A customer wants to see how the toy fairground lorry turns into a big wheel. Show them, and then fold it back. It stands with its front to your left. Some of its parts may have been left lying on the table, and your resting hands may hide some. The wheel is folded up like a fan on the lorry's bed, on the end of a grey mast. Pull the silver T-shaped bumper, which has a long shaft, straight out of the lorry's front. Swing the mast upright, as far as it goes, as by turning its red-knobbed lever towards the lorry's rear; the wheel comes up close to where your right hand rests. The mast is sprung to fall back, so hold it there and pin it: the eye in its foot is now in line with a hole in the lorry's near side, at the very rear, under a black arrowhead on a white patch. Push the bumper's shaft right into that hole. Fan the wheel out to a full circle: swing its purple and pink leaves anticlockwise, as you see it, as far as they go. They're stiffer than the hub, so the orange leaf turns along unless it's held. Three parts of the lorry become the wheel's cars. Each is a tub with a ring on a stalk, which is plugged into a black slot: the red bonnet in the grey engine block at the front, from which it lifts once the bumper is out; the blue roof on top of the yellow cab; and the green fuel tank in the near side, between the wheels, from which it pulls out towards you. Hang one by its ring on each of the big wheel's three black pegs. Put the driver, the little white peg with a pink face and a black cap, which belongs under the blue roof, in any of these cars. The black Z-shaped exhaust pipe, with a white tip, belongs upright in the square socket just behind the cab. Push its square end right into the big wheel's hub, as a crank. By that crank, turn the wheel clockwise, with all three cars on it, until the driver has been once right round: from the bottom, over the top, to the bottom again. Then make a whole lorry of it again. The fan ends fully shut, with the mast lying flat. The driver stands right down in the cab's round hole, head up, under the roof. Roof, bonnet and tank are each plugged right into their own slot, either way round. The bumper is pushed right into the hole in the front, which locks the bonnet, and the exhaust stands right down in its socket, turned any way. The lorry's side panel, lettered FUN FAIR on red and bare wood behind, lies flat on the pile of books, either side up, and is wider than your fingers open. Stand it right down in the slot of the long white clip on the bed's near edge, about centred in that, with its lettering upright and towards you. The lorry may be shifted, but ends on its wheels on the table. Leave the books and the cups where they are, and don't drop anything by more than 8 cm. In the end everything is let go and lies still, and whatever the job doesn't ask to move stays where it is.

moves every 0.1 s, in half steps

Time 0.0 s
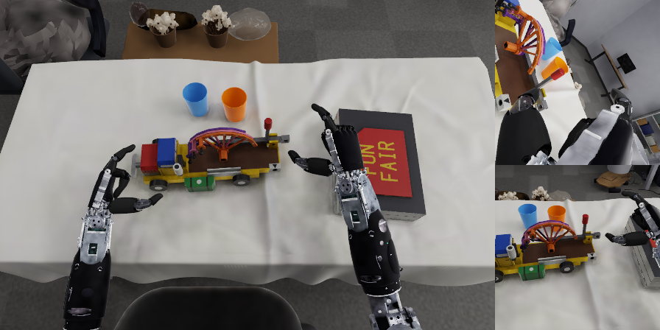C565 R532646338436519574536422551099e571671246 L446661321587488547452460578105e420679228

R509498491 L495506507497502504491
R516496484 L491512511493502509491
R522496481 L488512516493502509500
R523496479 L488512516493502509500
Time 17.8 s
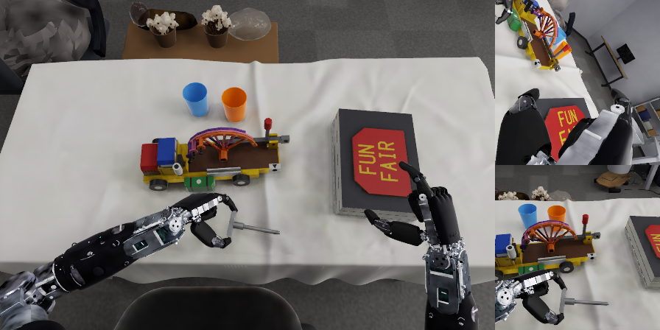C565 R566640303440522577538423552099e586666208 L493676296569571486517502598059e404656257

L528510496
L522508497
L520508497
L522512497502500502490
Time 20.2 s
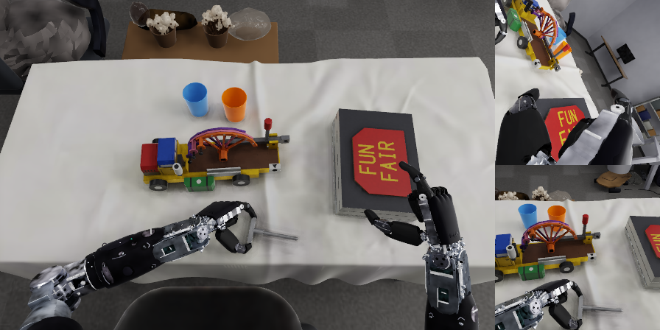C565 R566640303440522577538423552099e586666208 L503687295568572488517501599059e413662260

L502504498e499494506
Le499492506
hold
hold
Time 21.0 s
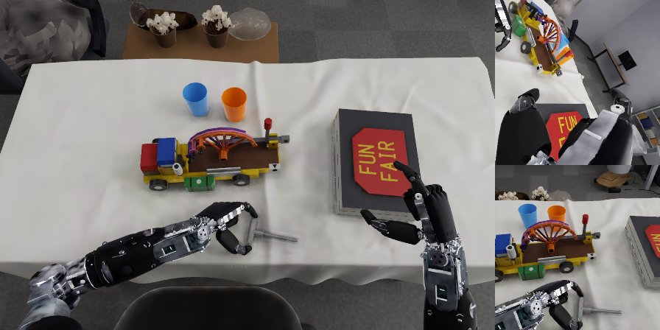C565 R563639304434521573535423553099e587666210 L503687295568572487517501598067e413661260

R472494504502482502500 L500500500500500500506
R472496504501480504500 L492492501
R472498504499480506500 L484484502
R472498504499480506500 L480478505
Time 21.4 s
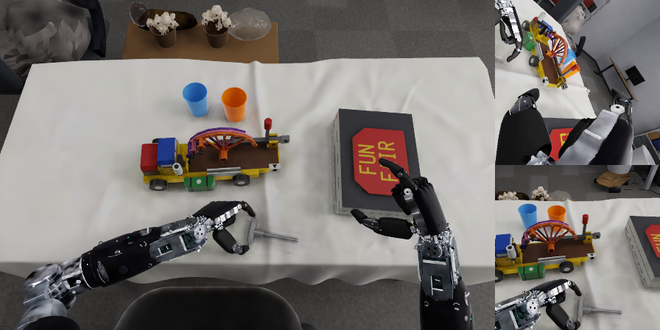C565 R557639304424518563530424558099e588666214 L501686295568572487517501598068e411660260

R480498503499484504500 L484482504
R484500502499486504500 L482484502502498498500
R484500500497486504500 L478484501503496496500
R482500502495486505500 L474486501503496494500
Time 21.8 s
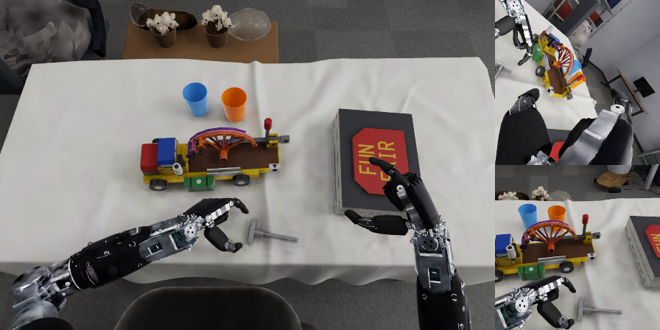C565 R554639304417517554526426563099e589666217 L497682296570571490516499599068e408658259

R482500502497486504500 L476486501501496492500
R484500502497486504500 L476486501501496494500
R486500502494488503500 L476486501503496494500
R488500502496490503500 L474488501505494491500
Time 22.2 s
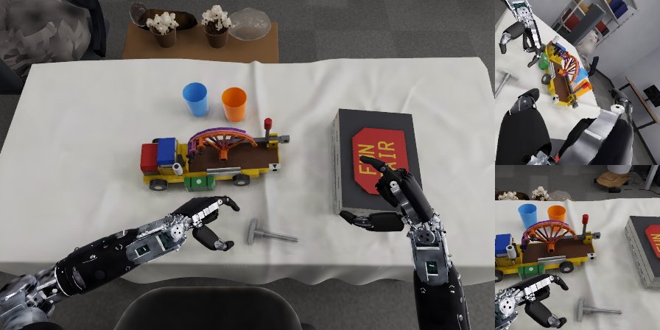C565 R551639305412516546522429567099e589666220 L493679296574567493513496599068e403657255

R488500502496490503500 L474488500503494492500
R488500502494490503500 L474488500503496492500e476486483
R488500502494490503500 L474488501503496492500e476484483
R490502501496492503500 L472488500503494494500
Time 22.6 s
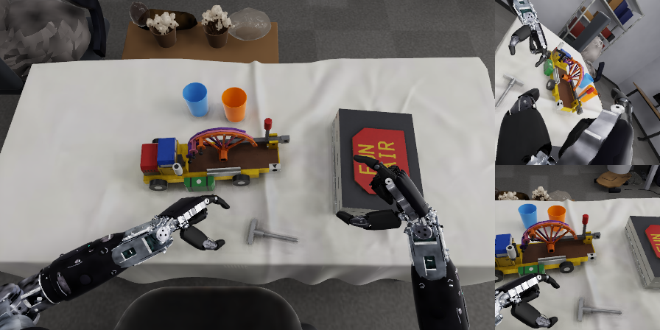C565 R549639305409515539519433571099e590665222 L487677297578562497509493599068e399655251

R490502501496492503500 L472488500505494491500
R492500499498494500500 L482492500503496494500
R492500501496494501495 L482494500501496496500
R490500501494490501495 L478488501503496494500
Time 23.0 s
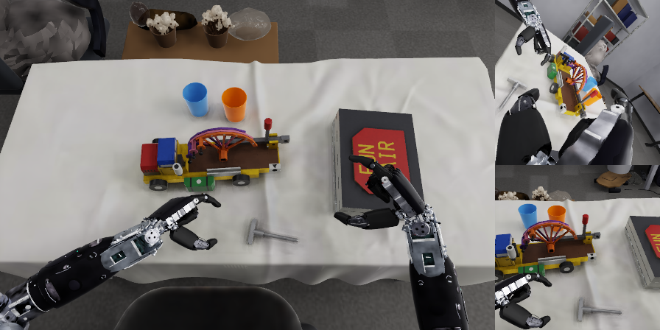C565 R547640305407516534516435574098e590665224 L483674297581558502506490599068e395654247

R490500501494490501500 L474488500503496494500
R490500501494492501500 L474488500505496493500
R490502501494492501500 L472488500505494491500
R488502502494490503500 L472490500503494492500
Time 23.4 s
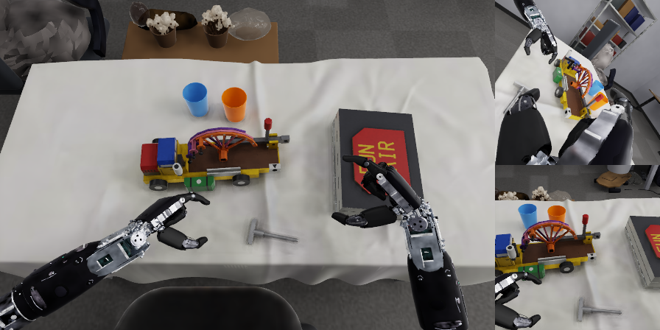C565 R545640305405516527512439578097e591665226 L477672297584553506502486599068e392652242

R488500502494490503500 L474490500503494494500
R492500501496494501500 L482492500503496496500
R494500501496494499500 L482492500503498496500
R492502499494492499500 L478490501503496494500
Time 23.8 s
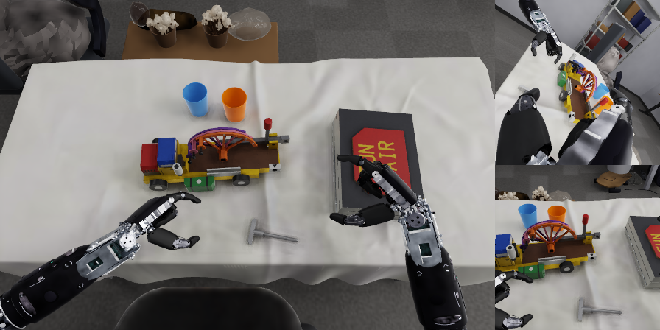C565 R544640305404516522508442581097e591664228 L473670297586549510498483599068e389650239

R490502501494492501500 L474490500505494493500
R490502501494492501500 L474490500505494493500
R490502501494492501500 L472490500503496494500
R490502501494492499500 L472490500505496493500
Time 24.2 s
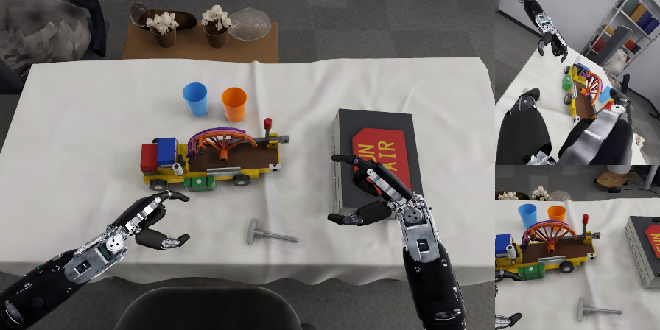C565 R542641305403517515504446584097e591664230 L468668297589544515494480598068e387648234

R490500501492492499500 L472490500505494493500
R494500501496494501500 L482494500501496496500
R494502501496494499500 L482492500503496496500
R490502499494492499500 L478490501505496493500
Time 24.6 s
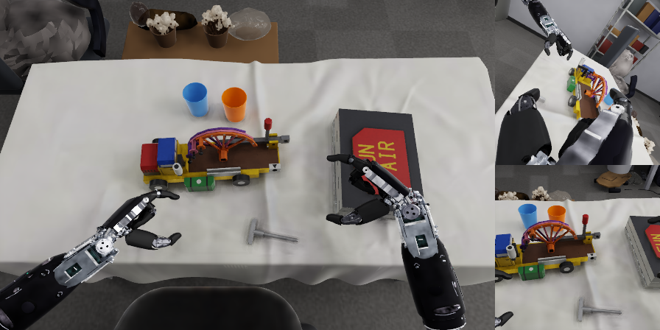C565 R541641305402518510500449586097e592663232 L463666298590540519490477597068e385646231

R490500499494492499500e514484512 L474490500505496493500
R490502501492492499500e518482512 L472490500505496493500
R492502501492492497500 L472490500505494493500
R490502501494492497500 L474490500505494493500
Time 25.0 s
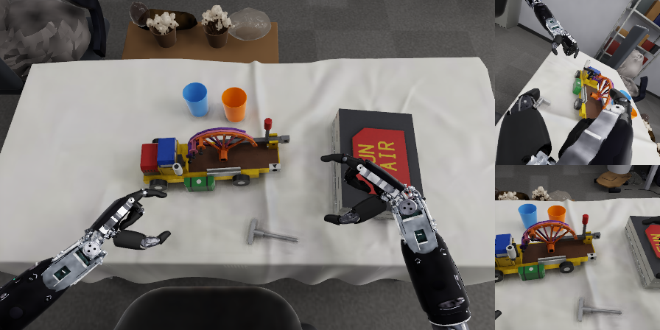C565 R539642305402519503494455589096e594661234 L458663298591534524485473595069e383643227

R490502501494492497500 L474490500505496493500
R494500501496496499500 L482494500
R494500501496496499500e513484508 L482494500501496496500
R492502501494494497500e516480512 L476490501505496493500
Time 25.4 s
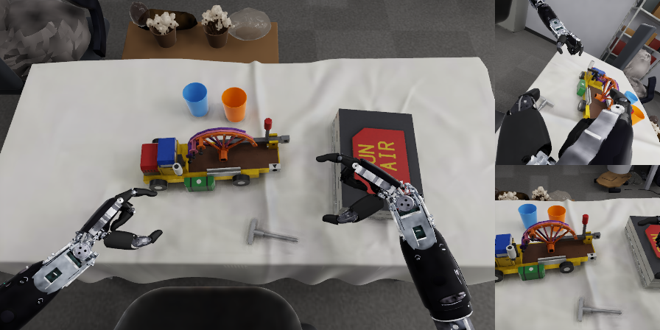C565 R537642306402520499490459591096e595659236 L453661298592529527482471594069e382641225

R492502501493492495500 L472492500505496493500
R492502501494492497500 L472492500505494493500
R490502501494492497500 L472492500505494493500e499498480
R490502499492494497500 L472492502505494493500e500498482
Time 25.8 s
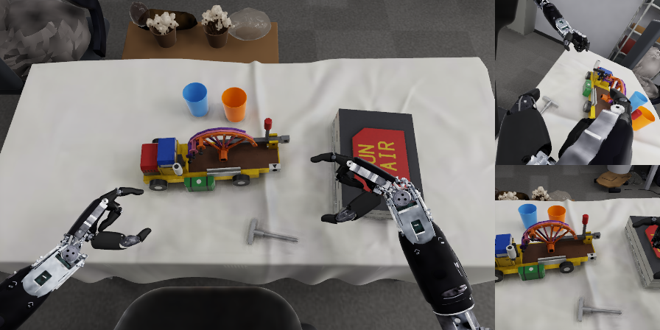C565 R536643306403523493485464592096e596657238 L448659298592522531477468592069e381639221

R492502499492494497500e514478514 L474492501505494493500
R494502501496494499500e518476512 L482494500
R494502501497494494500 L482494500501498496500
R492502501493494495500 L476492501505496493500
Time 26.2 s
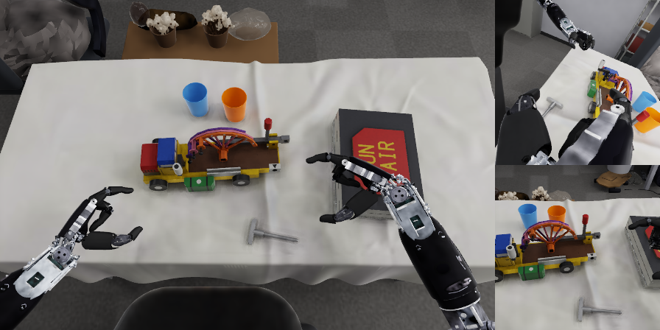C565 R534643306404524488480469593096e598654240 L443657298592517534473466590069e381638219

R492500501493494495500 L472492500505496493500
R492502501493494495500 L472492500505496493500
R492502499494494497500e510478515 L472492502505494495500
R492502499494494497500e512476516 L472492502505494493500
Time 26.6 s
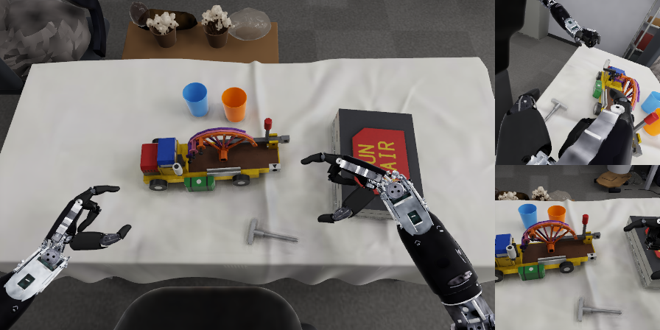C565 R533644306405526482476474593096e599651243 L438655298592511538468464588069e381636217

R492502501493492493500 L472490500505496493500
R494502501496494497500 L482494500
R494500501496496497500 L482494500503496496500
R492502501493496495500e508480513 L476492501505496493500
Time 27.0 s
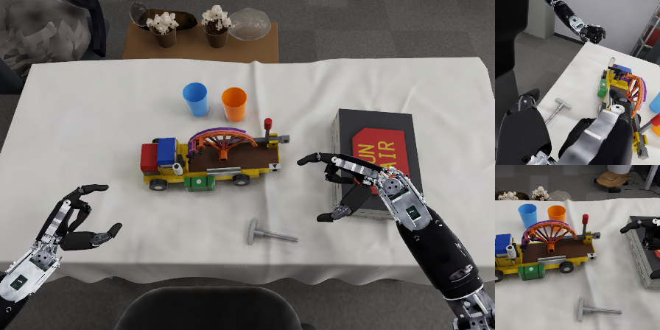C565 R532644306407528478471480594096e600649245 L433653299592505540465462586069e380635215

R492502501495494493500e510474517 L472492500505496493500
R494502501495494493500 L472490500505496493500
R492502499493494493500 L472490502505496493500
R490504499493494493500 L474492501505496493500
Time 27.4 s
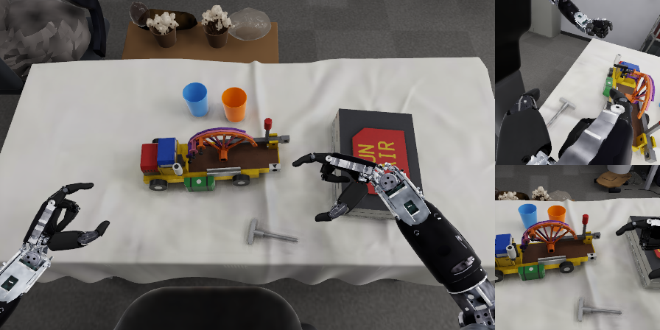C565 R530645306409532473467486593096e601646248 L428651299590499543460461583069e380634214

R492502501495494493500 L474492500505496493500
R494500501497496496500e508476513 L482494500
R492502501495496495495e508472515 L482494500501498496500e503508492
R492504501492494489495 L478490499503496492500e505510489
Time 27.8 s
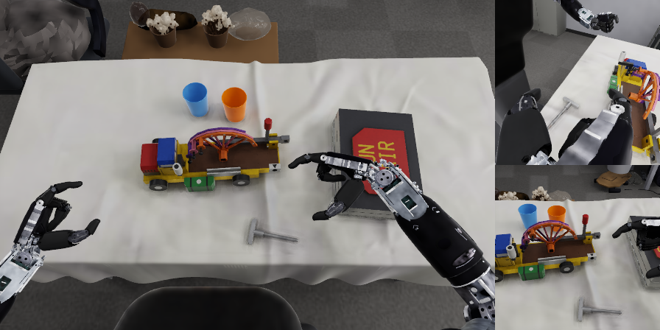C565 R529646306412535468463491593093e601642251 L423649299589494544457460581069e381635212

R488504500490492487500 L474492500505496491500
R488504500490492487500 L472492500505496493500
R490502499493494491500 L476492501503496494500
R484506500490492483500e498468529 L488496500
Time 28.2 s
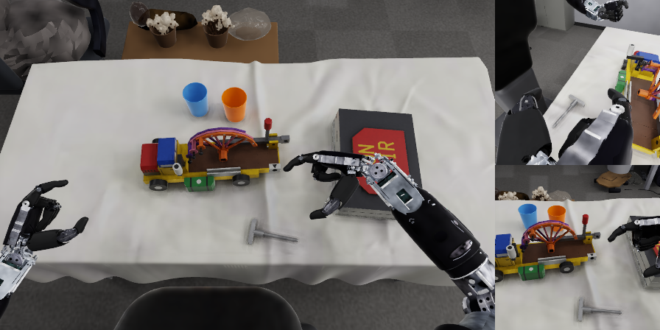C565 R527647306417540461458502591091e600640255 L419647299588488546453460579069e381635211

R476512499484488474500e491458542
R476510503488486467500
R474510501488488467500
R474510500489490465500
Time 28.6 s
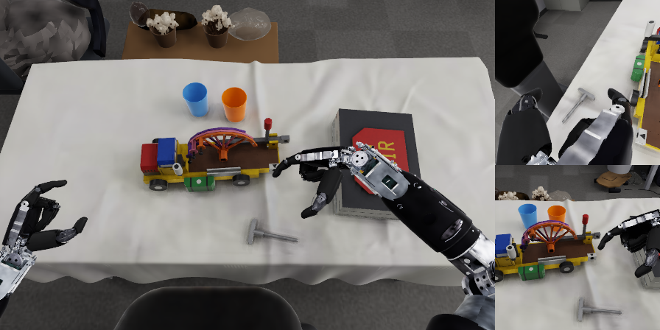C565 R522650306432553450454522586091e598633263 L418647299588488546453460579069e381635211

R473510498491490465500e480454543
R474510500493492465500e478448543
R478512501497494462500
R478514499499494464500
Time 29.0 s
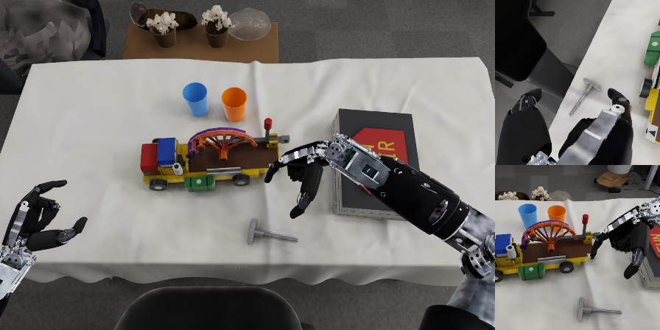C565 R518653305450566444459539583091e593624270 L418647299588488546453460579069e381635211

R475514497501494464500
R475514497503496463500e466448535
R475514497503496463500e462442535
R480514499507498461495
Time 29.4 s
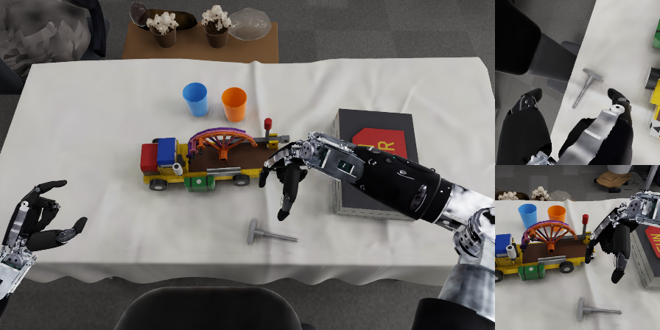C565 R513657305471578444470548583090e586616277 L418647299588488546453460579069e381635211

R477514495509498462495
R477516493511498464500
R477516493511500464500e453456525
R479518493514502466500e451454523
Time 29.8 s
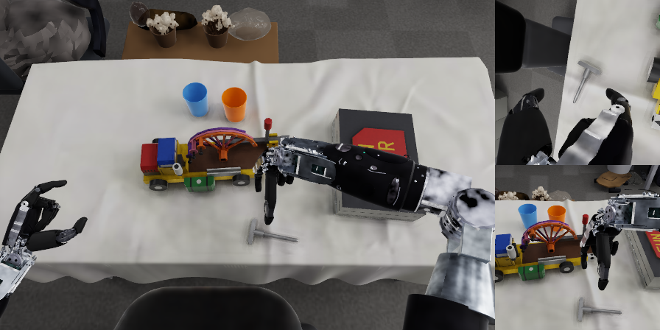C565 R510661304493587451485548586087e577609282 L418647299588488546453460579069e381635211

R481518494518500465500
R481520491518502467500
R481522491520502469500
R490510499515500478500e427424500
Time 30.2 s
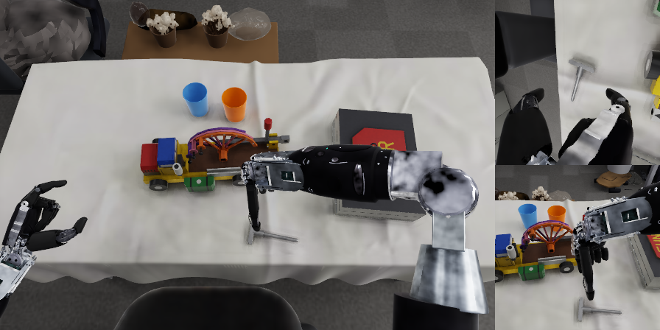C565 R506665303510591461497540592087e563595284 L418647299588488546453460579069e381635211

R489510495513500480500
R489520493519504475500
R489514491515502480500
R491514493516502482500
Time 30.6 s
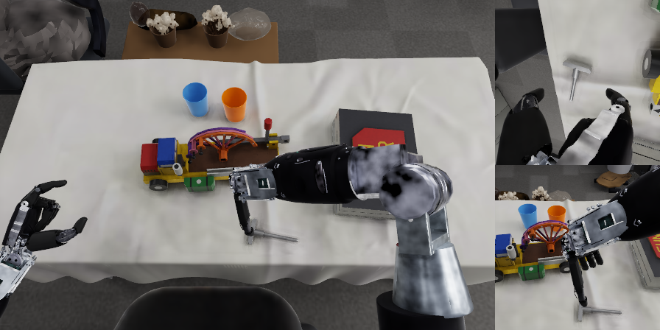C565 R504668302522593470506529595086e549587283 L418647299588488546453460579069e381635211

R493522493518504481500
R492522489516502482500
R494520489514502486500e435486483
R495518491513502488500e446492485
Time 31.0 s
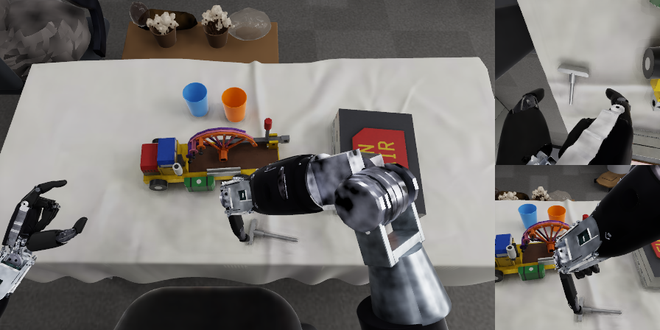C565 R503673300530593479512518598086e537583280 L418647299588488546453460579069e381635211

R497516492513502488500
R497516492511502490500
R497516490507502493500e455496484
R499514492507502493500e451492478
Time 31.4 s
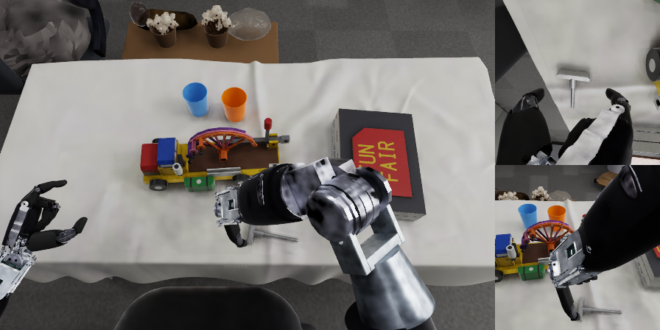C565 R502676299535592485516510598086e529584278 L418647299588488546453460579069e381635211

R499510496507498493500
R501510494503498496500
R501510494504500497500e463496481
R501510494e458494475
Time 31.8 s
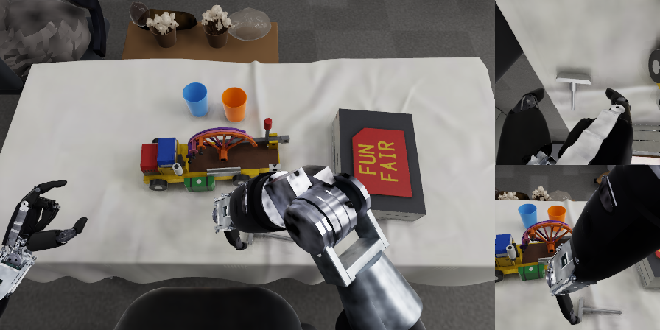C565 R502678298537592487516507598086e523583276 L418647299588488546453460579069e381635211

R499506496506500497500
R501508494
R501510494504500497500
R501510494e476504487
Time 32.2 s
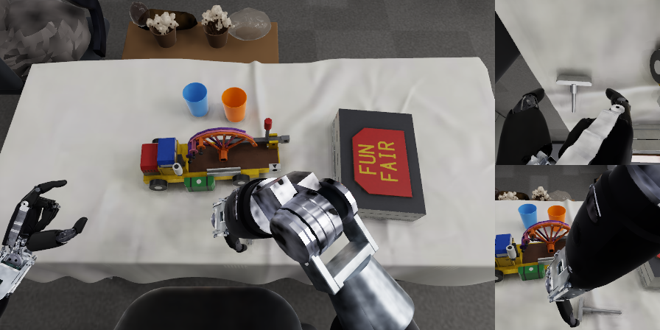C565 R502680297538592490517504598086e519583274 L418647299588488546453460579069e381635211

R501510494502500498500e474502485
R501508496503500496500
R501508496504500497500
R499508496504500497500
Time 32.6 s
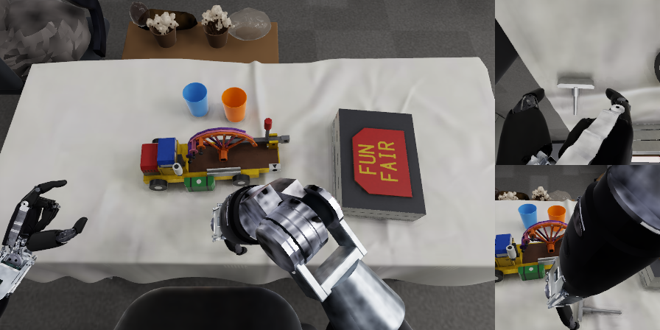C565 R502681296539592492518501598086e516584272 L418647299588488546453460579069e381635211

R501508494
R501506496
hold
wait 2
R506512499502500498500
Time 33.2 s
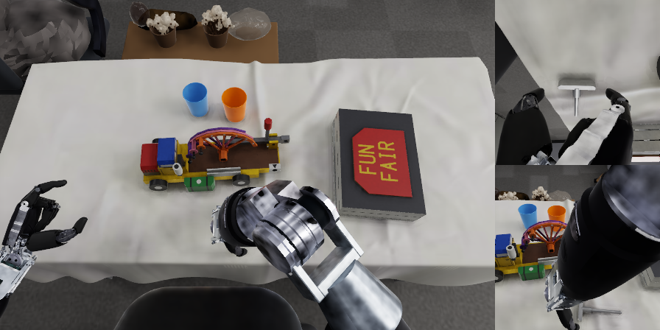C565 R503682296540591493518500598086e515585272 L418647299588488546453460579069e381635211

R512524500
R512524500
R508520499
R506514499
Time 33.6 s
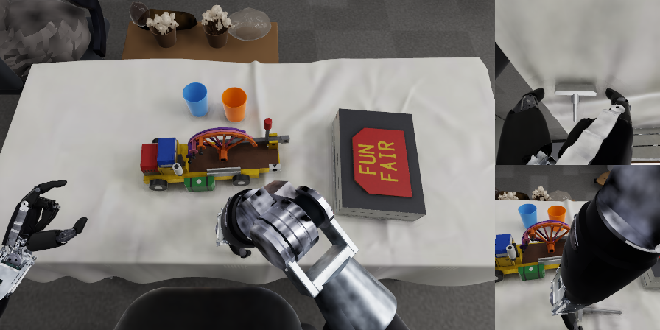C565 R505687296540591493518500598086e515588274 L418647299588488546453460579069e381635211

R504512499
R502506500500500500460e509506509
R500504500500498500460e509504509
R502502502502498500460
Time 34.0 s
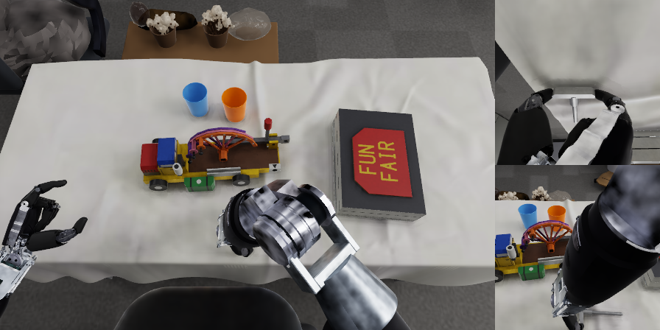C565 R505688295540591492518501598056e515589274 L418647299588488546453460579069e381635211

R501498506504498499460
R500496502502500500460
R500498502502500500460
R500482500
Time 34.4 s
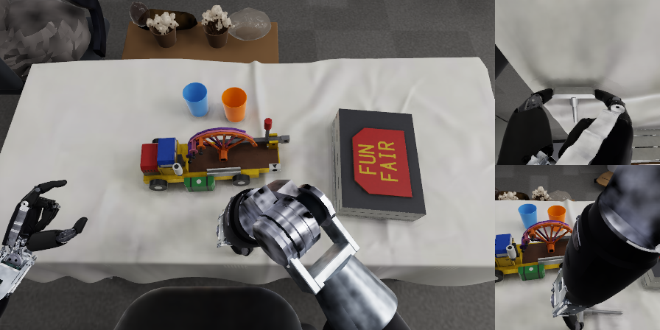C565 R505687295541591493518499598056e516588274 L418647299588488546453460579069e381635211

R500464500
R498464502490500503490
R498476502480500505490
R499488504473502506490
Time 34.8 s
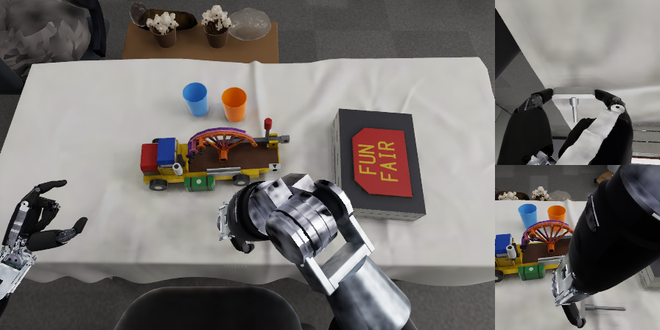C565 R505681295539590484517510598056e520584274 L418647299588488546453460579069e381635211

R499496504465504509490
R499500504463506509490
R501502506463504507490
R501502506463504507490
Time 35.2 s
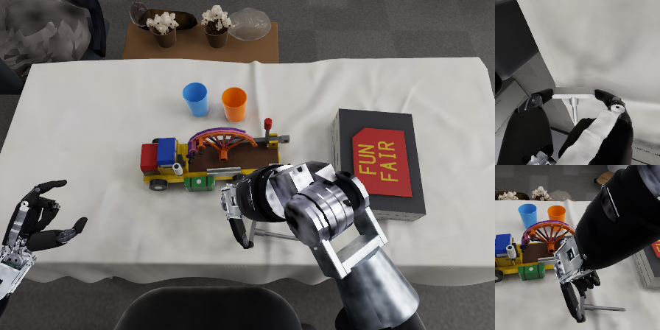C565 R505681295534584458518538591056e525587279 L418647299588488546453460579069e381635211

R501502506463504507490
R501502506480502505490
R501502504e515508508
Re513502506
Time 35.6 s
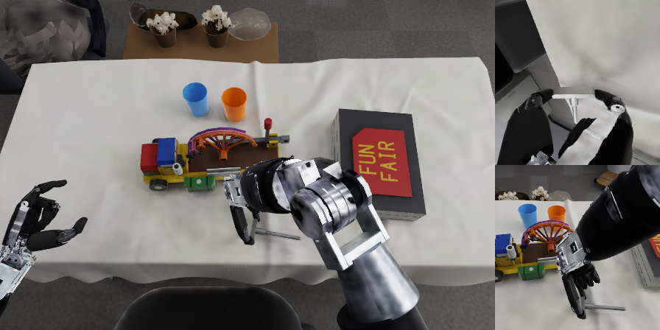C565 R506682296532579447518549585056e527590281 L418647299588488546453460579069e381635211

hold
hold
hold
R501494504504486503490
R503490510509470507490
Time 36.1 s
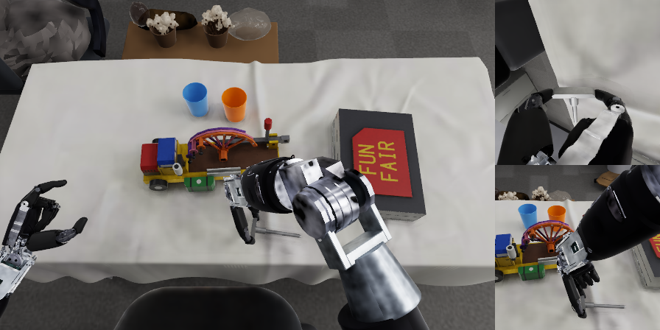C565 R506681297534581452511548587056e528590281 L418647299588488546453460579069e381635211

R507490505511466509490
R510492503512466511490e535486505
R512494500512466511490e543490508
R512496498510470513490
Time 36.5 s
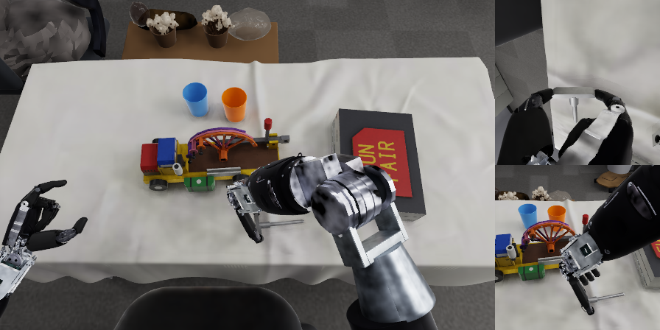C565 R508680298538587469484539591056e533586281 L418647299588488546453460579069e381635211

R511498494510468513490
R514496496512466513490
R514498496512466513490e543494506
R516498498512468511490e549498507
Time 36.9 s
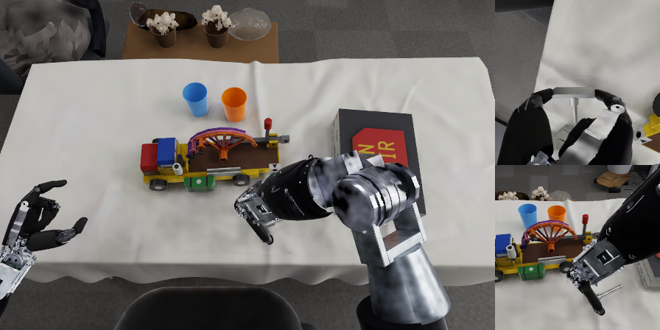C565 R510680298535593487458528586056e538584281 L418647299588488546453460579069e381635211

R515500494510470513490
R513500494512468513490
R516500498512468513490
R518500500512468513490e541502503
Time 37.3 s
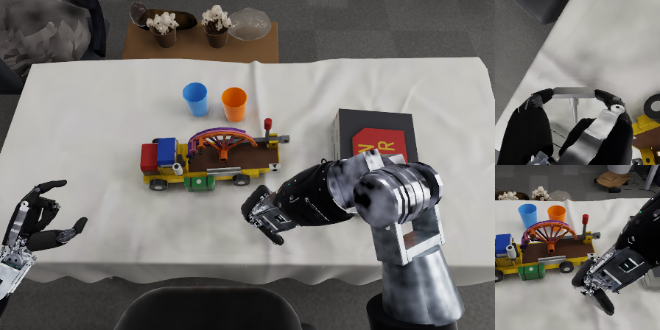C565 R513680297527596504436515575056e544582281 L418647299588488546453460579070e381635211

R518502500512468511490e547506506
R514504496510470513490
R512502498510468513490
R516504500512468513490
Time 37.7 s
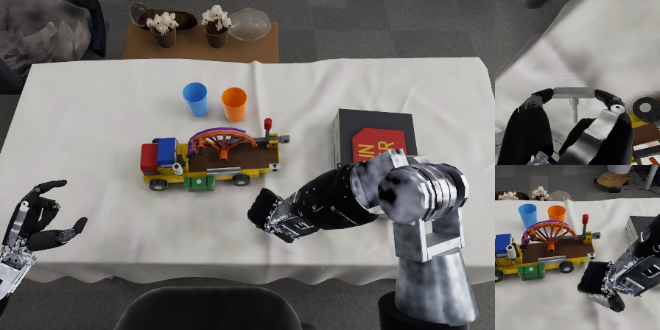C565 R515680298515597518418502558056e551583281 L418647299588488546453460579070e381635211

R516504502512468513490e543510502
R516504502512468513490e551514503
R514504502510470513490
R513504504510468513490
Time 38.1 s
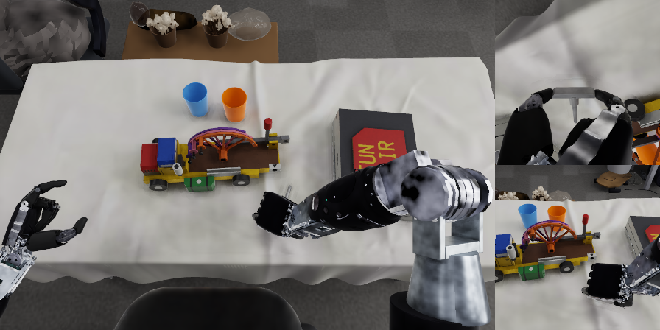C565 R518680299499596529407489535056e558584281 L418647299588488546453460579070e381635211

R513504508510468513490e540516501
R513506510510470513490e550522499
R510504515508472515490
R506504513508472513490
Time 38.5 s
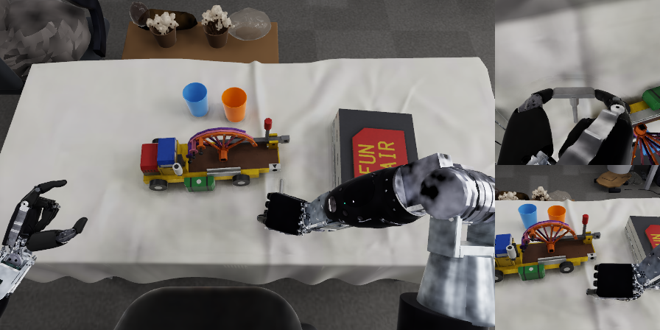C565 R519681301482593533403477511056e565587281 L418647299588488546453460579070e381635211

R508504511507482507490e534520499
R505504509503488504490e540524497
R501502510501490508490
R499502510503490508490
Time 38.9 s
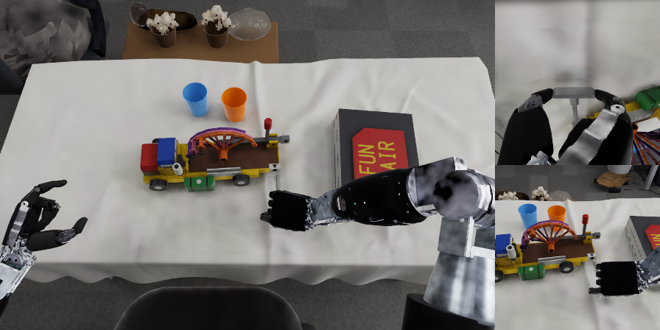C565 R520682303474591533404473499056e570591281 L418647299588488546453460579070e381635211

R501502510505488505490
R503502510504488503490e528520496
R503504506502492502490e532522496
R503502504
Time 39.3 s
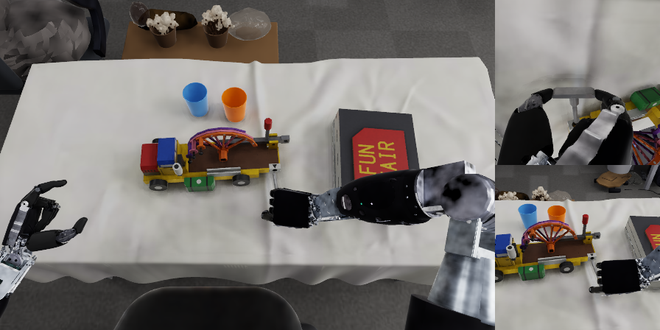C565 R520682304470589533405470492056e573594281 L418647299588488546453460579070e381635211

hold
hold
hold
R500500502500502502490 L508510501505502507500
R502500502 L516518500510504513500
